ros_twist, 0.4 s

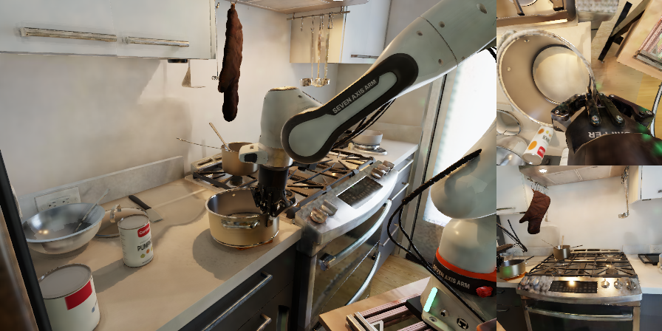R 251 404 92, 7 5 -100, -92 -38 -8, 9. Camera -367 687 481, 89 -33 -33, -34 -94 1

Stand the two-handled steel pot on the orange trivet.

twist: {linear: {x: 0.009, y: -0.009, z: -0.015}, angular: {x: 0.01, y: -0.01, z: 0.01}}
gripper: {position: 0.000}
